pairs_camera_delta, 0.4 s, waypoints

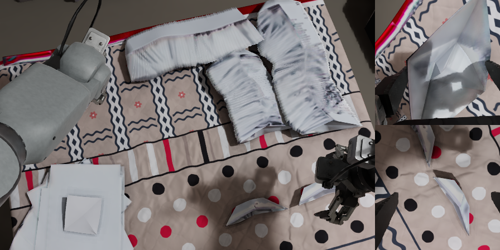R 253 125 1038, -30 27 91, 17 -93 33, 100. L -247 -84 1174, -25 3 97, 85 49 20, 84. Camera 1137, 0 -34 -94

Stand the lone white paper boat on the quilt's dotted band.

R: grip=+1 | L: position x=+96 y=+118 z=-42 rotation rx=-0.6 ry=+3.8 rz=+8.6 grip=-1
